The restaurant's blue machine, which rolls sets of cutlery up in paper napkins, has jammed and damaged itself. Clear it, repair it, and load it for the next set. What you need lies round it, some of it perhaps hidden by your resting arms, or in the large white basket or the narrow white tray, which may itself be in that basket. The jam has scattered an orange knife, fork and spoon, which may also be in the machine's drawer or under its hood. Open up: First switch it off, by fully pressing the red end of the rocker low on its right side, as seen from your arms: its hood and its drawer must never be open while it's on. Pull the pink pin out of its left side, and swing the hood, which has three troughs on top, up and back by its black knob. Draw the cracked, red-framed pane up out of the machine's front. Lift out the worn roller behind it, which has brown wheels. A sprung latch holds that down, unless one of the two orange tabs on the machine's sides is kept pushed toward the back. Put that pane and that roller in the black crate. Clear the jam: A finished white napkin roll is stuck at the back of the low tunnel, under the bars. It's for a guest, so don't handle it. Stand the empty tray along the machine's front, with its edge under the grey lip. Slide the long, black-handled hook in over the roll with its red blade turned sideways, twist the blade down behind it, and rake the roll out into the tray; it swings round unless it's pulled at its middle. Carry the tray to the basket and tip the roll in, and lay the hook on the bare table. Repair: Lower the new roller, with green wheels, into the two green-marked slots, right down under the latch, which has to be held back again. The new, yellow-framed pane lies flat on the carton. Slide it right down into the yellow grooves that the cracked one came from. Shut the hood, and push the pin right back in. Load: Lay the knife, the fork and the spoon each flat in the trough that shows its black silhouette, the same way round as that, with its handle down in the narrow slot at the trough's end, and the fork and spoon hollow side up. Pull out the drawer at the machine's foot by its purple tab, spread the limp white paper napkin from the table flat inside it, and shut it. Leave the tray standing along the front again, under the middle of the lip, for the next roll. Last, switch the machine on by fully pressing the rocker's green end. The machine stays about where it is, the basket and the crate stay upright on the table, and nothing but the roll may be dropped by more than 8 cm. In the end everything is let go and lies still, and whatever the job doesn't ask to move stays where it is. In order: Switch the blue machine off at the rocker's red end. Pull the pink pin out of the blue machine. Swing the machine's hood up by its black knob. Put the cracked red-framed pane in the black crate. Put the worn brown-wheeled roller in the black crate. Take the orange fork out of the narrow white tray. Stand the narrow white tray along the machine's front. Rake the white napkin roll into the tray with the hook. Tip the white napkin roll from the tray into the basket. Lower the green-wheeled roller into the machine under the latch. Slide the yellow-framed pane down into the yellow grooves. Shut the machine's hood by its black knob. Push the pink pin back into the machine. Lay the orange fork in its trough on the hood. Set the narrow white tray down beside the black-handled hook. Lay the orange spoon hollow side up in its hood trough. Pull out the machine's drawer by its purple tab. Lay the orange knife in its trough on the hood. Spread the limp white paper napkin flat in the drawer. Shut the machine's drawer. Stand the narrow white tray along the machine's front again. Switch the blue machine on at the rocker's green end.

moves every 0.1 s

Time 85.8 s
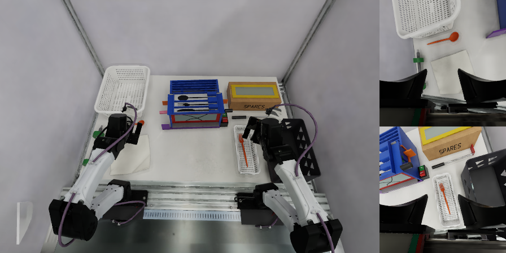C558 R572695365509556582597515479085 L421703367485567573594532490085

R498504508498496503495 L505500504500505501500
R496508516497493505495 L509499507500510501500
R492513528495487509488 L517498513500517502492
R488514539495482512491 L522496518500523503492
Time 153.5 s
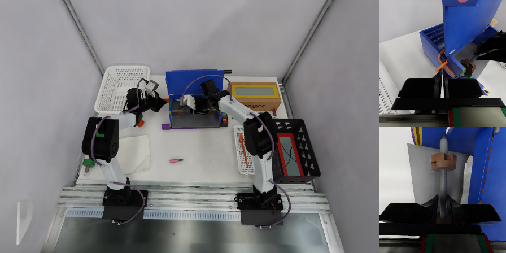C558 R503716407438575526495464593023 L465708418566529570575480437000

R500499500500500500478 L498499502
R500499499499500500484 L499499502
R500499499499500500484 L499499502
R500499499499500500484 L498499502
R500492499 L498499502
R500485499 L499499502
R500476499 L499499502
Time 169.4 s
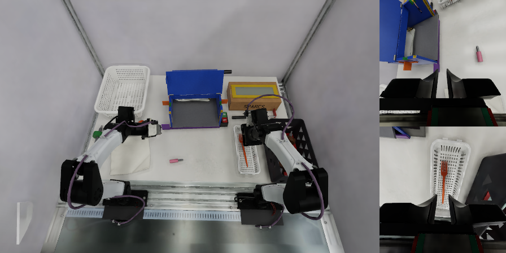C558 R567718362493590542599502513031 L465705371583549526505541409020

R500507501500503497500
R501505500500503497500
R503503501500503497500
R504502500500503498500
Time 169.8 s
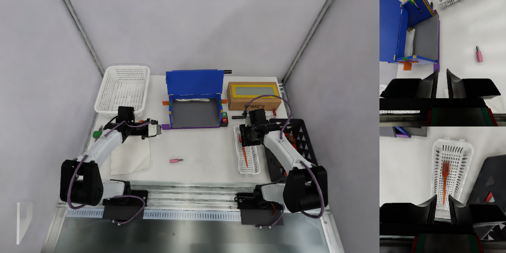C558 R566719362493591542599502514031 L465705371583549526505541409020

R504502500500503498500
R504502500500503498500
R504502500500503498500
R503501499
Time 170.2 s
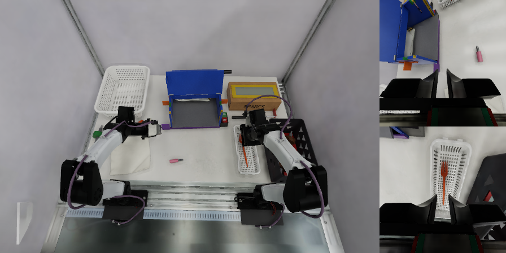C558 R567719362494590542599501512031 L465705371583549526505541409020

R502501499
hold
hold
hold
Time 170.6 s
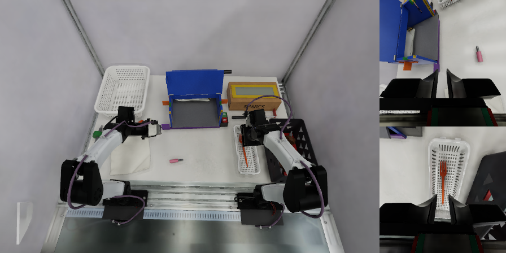C558 R568719362496591542599500510031 L465705371583549526505541409020

hold
R499504500
R499509501
R499516501
R499519503
R499518504
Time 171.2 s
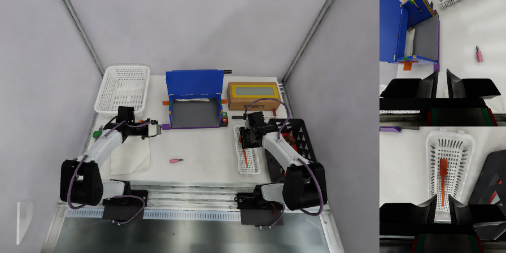C558 R568724361496591540599500511031 L465705371583549526505541409020

R499516506
R498513507
R498513507
R499508507
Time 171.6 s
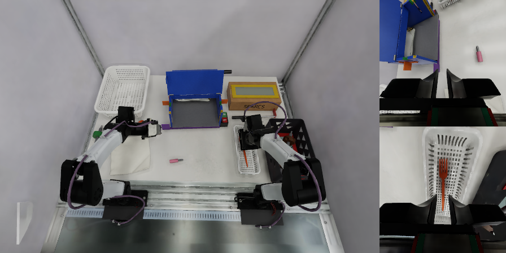C558 R568730361496591540599500511031 L465705371583549526505541409020

R499507506
R499506506
R499508505
R500509504
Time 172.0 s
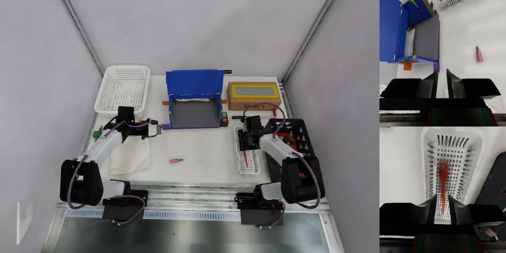C558 R567732362496591541599500511031 L465705371583549526505541409020

R500509504
R499508504
R499505504
R500503504
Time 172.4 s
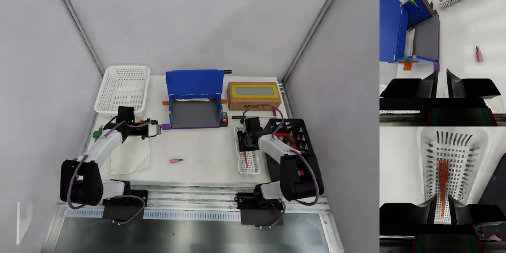C558 R567735362496591541599500511031 L465705371583549526505541409020

R500500503
R500500502
hold
hold
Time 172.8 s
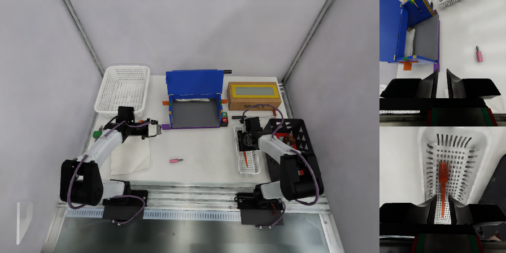C558 R567735363496591542599500511031 L465705371583549526505541409020

R500500501500501500470
R500500501500501500470
R500500500500501500482
R500500500500500500494
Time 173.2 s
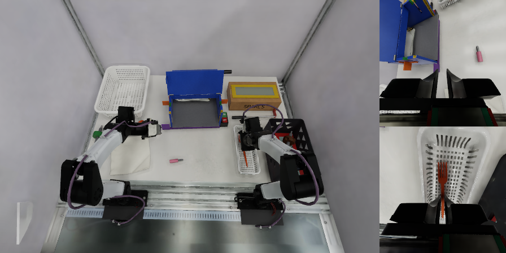C558 R567735363496591542599500510007 L465705371583549526505541409020

R500500500500500500494
R500500500500500500494
R500487500
R500474500
R499460500
R498448502
R486443497502494500494
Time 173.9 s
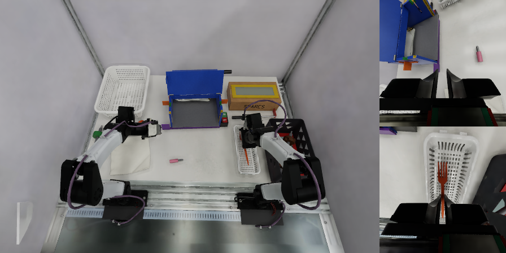C558 R567726364496590542599500510007 L465705371583549526505541409020

R475446487499489500494
R465460477497482499494
R462472474497478499494
R463485474497476499494
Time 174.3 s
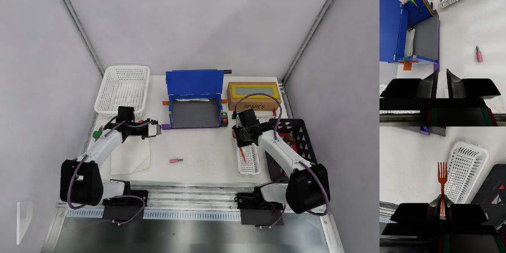C558 R557717360490591541597500525007 L465705371583549526505541409020

R464490478499475500494
R464491483501473501494
R463493486502472502494
R462495486502471502494
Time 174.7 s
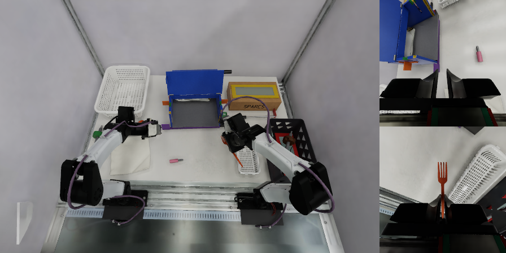C558 R547717353482592536588499547007 L465705371583549526505541409020

R461498487502471502494
R461501488501470502494
R461503488501470503494
R461503488501470503494
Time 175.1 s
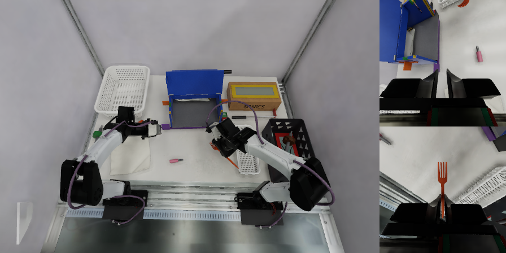C558 R535719347473592528570499571007 L465705371583549526505541409020

R460501489502470504494
R459503488502469504494
R459503489502469504494
R462508491502472505494
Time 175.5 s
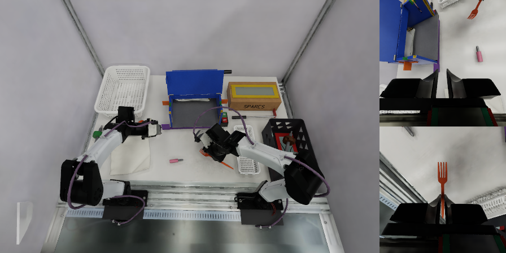C558 R527723343468593520552499586007 L465705371583549526505541409020

R466511494502476505494
R472509497502481506494
R480511498502486505494
R486512498501489504494
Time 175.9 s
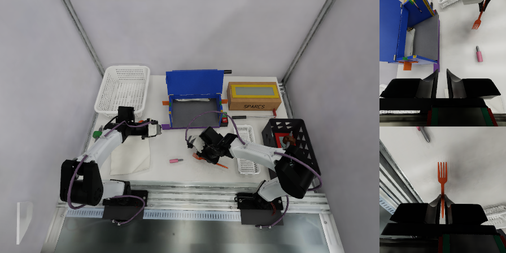C558 R519728342463592515536499593007 L465705371583549526505541409020

R491513497500492503494
R492510497500493503494
R493508497500494504494
R493506497500494504494
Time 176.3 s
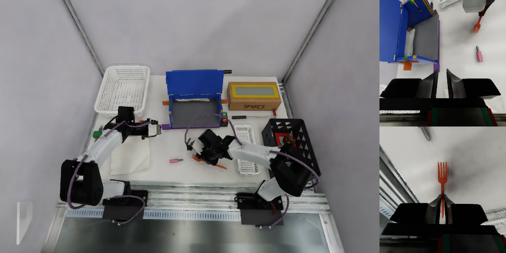C558 R519732341463592515534499594007 L465705371583549526505541409020

R493507498500495503494
R494508498499495503494
R494508497499495502494
R495506497499495502494
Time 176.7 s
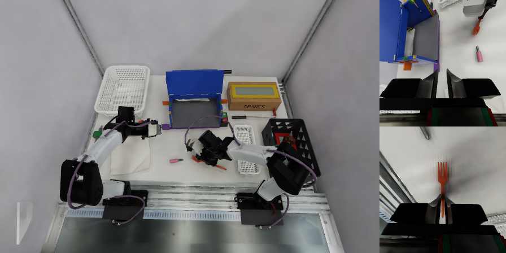C558 R518735341462591514533499594007 L465705371583549526505541409020

R495502497499495502494
R495500497500495503494
R496499496500495503494
R496499496499495502494
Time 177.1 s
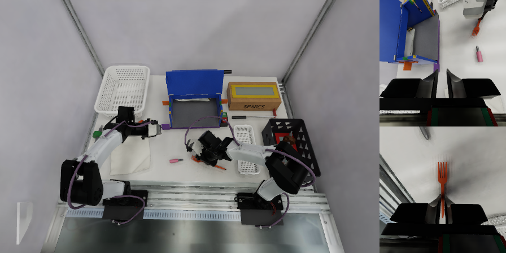C558 R518735342462591515533499594007 L465705371583549526505541409020

R496498496499495502494
R496497497499496502494
R496497498500497502494
R497497499
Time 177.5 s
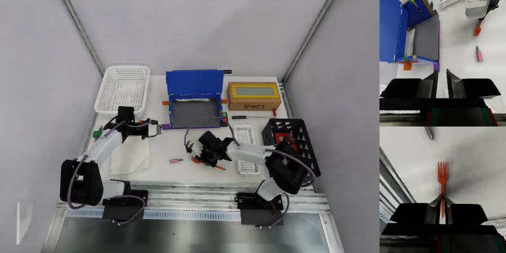C558 R518735341460591512530500595007 L465705371583549526505541409020

R498497500
R499498501
R500498502
R499498502
R499498502
R500498502
R500498501
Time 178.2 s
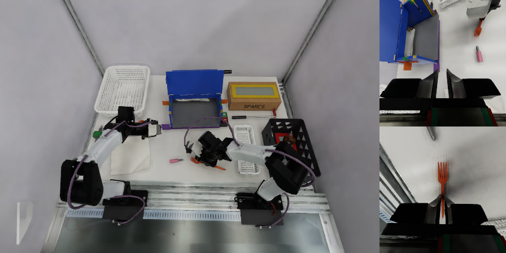C558 R517735340460591512529500596007 L465705371583549526505541409020

R500498501
hold
hold
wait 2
R501501500500501499520
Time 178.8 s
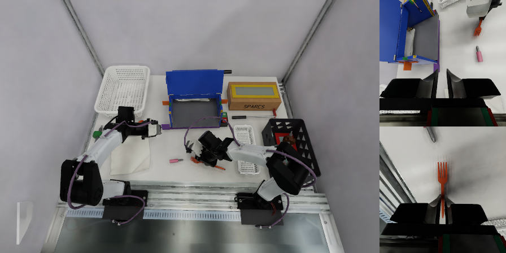C558 R517735341459590512529500596007 L465705371583549526505541409020

R501501500500501499520
R501501500500501499517
hold
hold
